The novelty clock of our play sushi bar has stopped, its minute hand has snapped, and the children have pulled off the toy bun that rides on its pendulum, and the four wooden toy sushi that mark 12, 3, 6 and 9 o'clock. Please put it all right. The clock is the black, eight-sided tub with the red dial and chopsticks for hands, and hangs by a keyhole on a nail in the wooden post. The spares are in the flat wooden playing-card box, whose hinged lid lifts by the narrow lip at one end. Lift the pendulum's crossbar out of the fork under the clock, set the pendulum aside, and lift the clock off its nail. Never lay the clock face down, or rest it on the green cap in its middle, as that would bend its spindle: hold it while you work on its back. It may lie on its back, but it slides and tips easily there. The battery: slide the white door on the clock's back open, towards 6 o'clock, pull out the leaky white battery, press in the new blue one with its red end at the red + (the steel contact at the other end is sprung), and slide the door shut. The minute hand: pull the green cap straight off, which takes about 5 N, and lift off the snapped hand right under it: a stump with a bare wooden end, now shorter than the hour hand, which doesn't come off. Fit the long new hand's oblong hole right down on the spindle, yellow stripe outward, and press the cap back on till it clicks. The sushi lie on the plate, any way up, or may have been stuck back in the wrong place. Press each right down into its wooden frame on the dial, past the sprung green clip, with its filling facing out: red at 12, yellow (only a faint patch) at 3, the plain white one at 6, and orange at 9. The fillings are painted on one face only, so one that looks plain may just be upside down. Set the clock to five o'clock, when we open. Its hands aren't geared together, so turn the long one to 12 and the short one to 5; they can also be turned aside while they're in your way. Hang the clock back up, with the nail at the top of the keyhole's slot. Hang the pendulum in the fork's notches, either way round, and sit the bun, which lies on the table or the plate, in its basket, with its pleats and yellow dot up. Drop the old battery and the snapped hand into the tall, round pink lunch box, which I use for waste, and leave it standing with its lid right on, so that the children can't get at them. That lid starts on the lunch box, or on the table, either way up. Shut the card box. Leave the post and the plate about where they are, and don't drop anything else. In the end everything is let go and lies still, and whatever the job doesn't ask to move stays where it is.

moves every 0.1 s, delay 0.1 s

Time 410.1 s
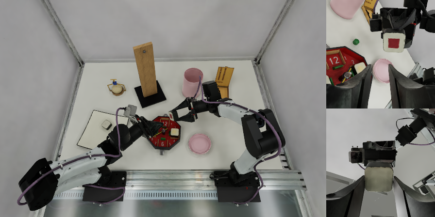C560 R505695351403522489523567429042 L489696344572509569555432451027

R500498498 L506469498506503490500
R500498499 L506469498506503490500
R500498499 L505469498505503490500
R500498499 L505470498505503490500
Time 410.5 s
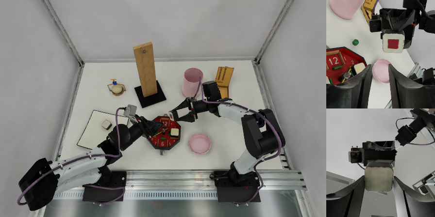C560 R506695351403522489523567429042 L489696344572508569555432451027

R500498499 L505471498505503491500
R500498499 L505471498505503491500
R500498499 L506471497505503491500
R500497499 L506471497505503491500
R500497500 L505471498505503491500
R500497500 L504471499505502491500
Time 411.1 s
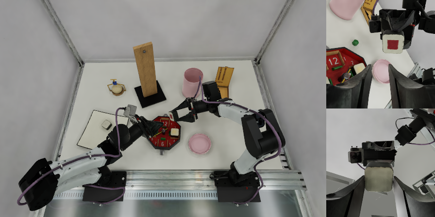C560 R506695351403522489524566429042 L489696344572508569555432451027

R500497500 L505471499505502491500
R500497500 L506471497505503491500
R500497500 L505472498505503491500
R500497500 L504472499505502491500
R500500500500500500490 L500500500500500500500
L500500500
hold
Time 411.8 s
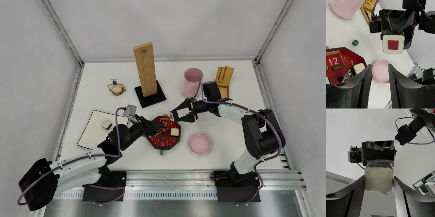C560 R506695351403522489524567429042 L489696344572509569555432451027

L501497500
R500499500 L502496499
R500498501 L502495499
R500498501 L502495499
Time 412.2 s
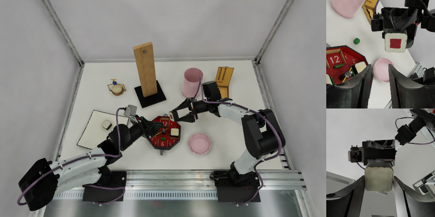C560 R506695351403522489524566429042 L489697343572510569556432452027

R499497501 L502495499
R499497501 L502495499
R499497501 L502495499
R499497501 L502495499
R499497501 L502495499
R499497501 L502495499
R499497501 L501495500
R499497501 L501495500
R499498502 L501495500
R499498502 L501495500
R499498501 L501495499
R500499501 L501495499
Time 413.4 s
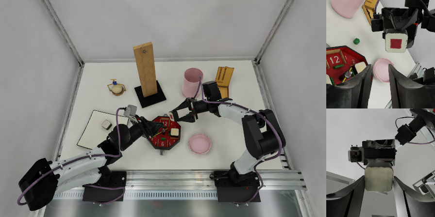C560 R506694351403522489524566429042 L489696344572509569555432451027

L501496499
L501497499
L501497499
L501497499
L501497499
L501497499
L501498499
L501498499
L501498499
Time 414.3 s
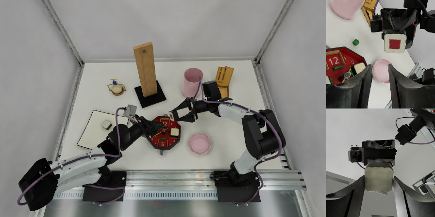C560 R506694351403522489524567429042 L489696344572508569555432451027

hold
L502492499501501497500
L505478498504502493500
L506471497505503491500
L505474497504503491500
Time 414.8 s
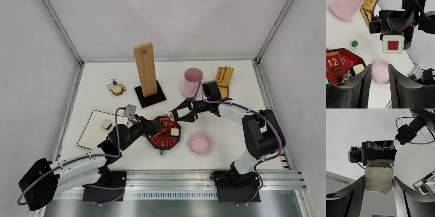C560 R506694351403522489524567429042 L490694344573506569553432449027

L504478498503502493500
L503481499502502494500
L503484498501501495500
L502485499501501495500
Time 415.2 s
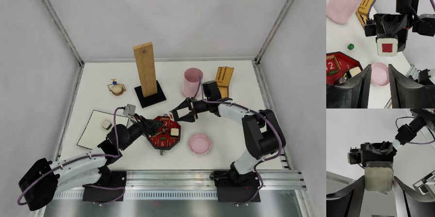C560 R506694351403522489524567429042 L490692343574503568551432448027

L503485499501501496500
L502485500501500496500
L502485499501501496500
L502485500501501496500
L501485500501500496500
L502485499501501496500
L502485499501501496500
L502486500500500496500
L502486499500501496500
L503486499500501496500
L502486500501500496500
L503486499501501496500
L502487500501501496500
L501486501500500496500
L502486500500500496500
L502487499500501496500
L502487500500501496500
L502487500500500496500
L502487500501501496500
L502487500501500496500
L501487501501500496500
L502488500500500497500
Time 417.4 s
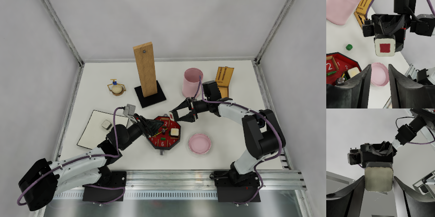C560 R506694351403522489524567429042 L490692343574502567550431447027

L502488500500500497500
L502488500500500497500
L501488501500500497500
L501488501500500497500
L501488501500500497500
L502488500500500497500
L502488500500500497500
L502488500500500497500
L501488501500500497500
L501488501500500497500
L501489501500500497500
L502490500
L502490500
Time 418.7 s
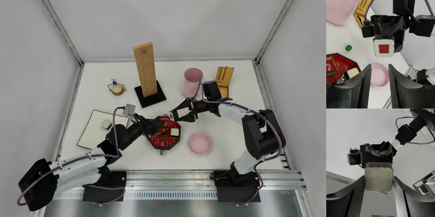C560 R506694351403522489524567429042 L490691343574501567549431447027

L502490500
L502490500
L502490500
L501490500
L501490501
L501490501
L501491501
L502491500
L502491500
L502491500
L501491501
L501491501
L502491500
L502491500
L502491500
L501491501
L501491501
L501491501
L502491500
L502491500
L502491500
L501491501
L502491501
L502491500
L502491500
L502491500
L501491501
L501491501
L501491501
L502491501
L502491500
L502491500
L502491500
L501491501
L501491501
L501491501
L502491500
L501491501
L501491501
L501491501
L502491500
L502491500
L502491500
L501491501
L501491501
L501491501
L502491500
L502491500
L502491500
L502491500
L502491500
L501492500
L500494501
L500494501
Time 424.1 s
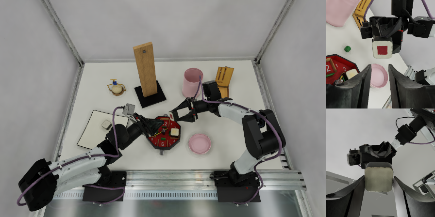C560 R506694351403522489524567429042 L491690343574500567549431447027

L501495500
L501495500
L501495500
L501495500
L501495500
L501495500
L500495501
L501495500
L506496504499500498527
L511497506499500498527
L514498508499500498520
L514497508
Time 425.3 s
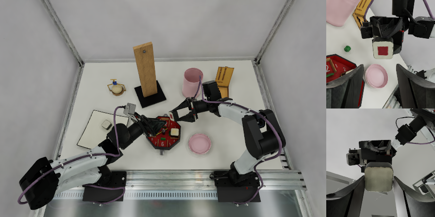C560 R506694351403522489524567429042 L492692344574502567549430448054

L510492506501500496500
L509489507501499495500
L508489507501499496500
L509491508501499496500
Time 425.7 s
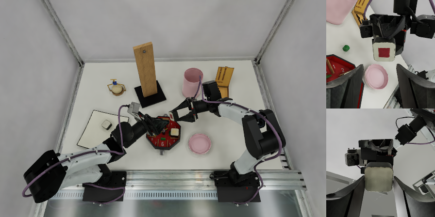C560 R506694351403522489524567429042 L495692345575502566548430448054

L509493507501499497500
L508494506501499497500
L506492504501499497500
L503491504501498497500
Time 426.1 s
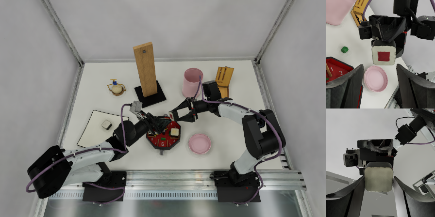C560 R506694351403522489524567429042 L497693346575502566548430448054

L502491503501498497500
L502492503501498498500
L502493503
L501493503
